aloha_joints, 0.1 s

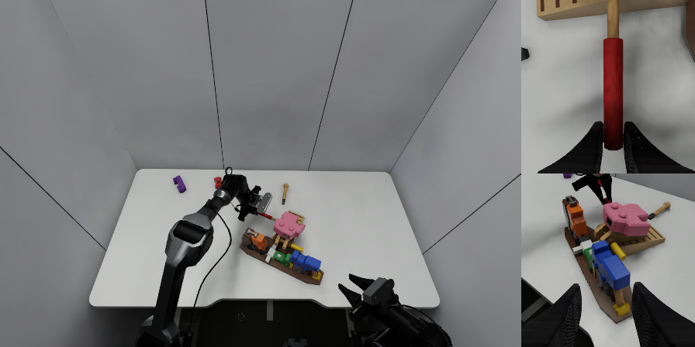R joints 33 13 -16 8 35 -10, 133 -199 217, 71 55 -45, 62 -79 0, 34. L joints -21 132 -110 -17 59 104, 454 56 62, 9 -33 -94, -87 44 -24, 12. Camera -101 59 970, 63 -2 -77, 0 -100 2
[-0.363, 2.309, -1.911, -0.291, 1.030, 1.811, 0.12, 0.575, 0.232, -0.283, 0.147, 0.618, -0.182, 0.34]

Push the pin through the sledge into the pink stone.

[-0.367, 2.300, -1.896, -0.294, 1.012, 1.805, 0.00, 0.575, 0.232, -0.283, 0.147, 0.618, -0.182, 0.35]
